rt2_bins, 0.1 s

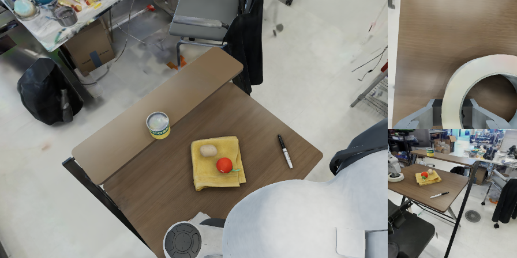R 376 329 23, -3 1 -100, 16 -99 -1, 20. Camera 349 324 812, 36 -29 -89, -64 -77 -1

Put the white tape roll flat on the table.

0 128 128 128 128 128 128 225
